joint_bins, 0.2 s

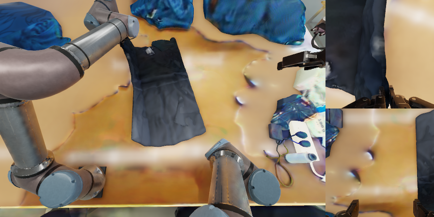R joints 44 -126 111 -94 -71 -41, 374 -430 408, 45 1 -89, 2 100 2, 88. L joints 71 -51 68 -115 -84 -39, 787 260 136, 17 7 -98, -36 93 0, 9. Camera 77 1 759, 39 -1 -92, -1 -100 0

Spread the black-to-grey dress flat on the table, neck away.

128 128 128 128 128 128 255 131 133 123 132 125 129 0
